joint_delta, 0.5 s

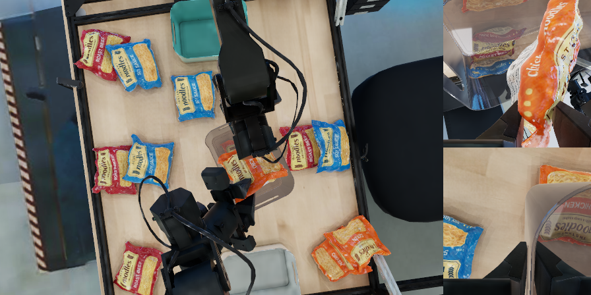R joints 6 109 99 -72 0 -100, -39 -70 160, -2 13 -99, -28 95 13, 2. L joints 14 94 85 -57 43 -91, -36 70 237, -60 -43 -67, 22 -90 38, 19. Camera 9 -2 799, 0 -2 -100, -99 15 0

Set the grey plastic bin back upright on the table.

R500500500500500500498 L501554532486504499495
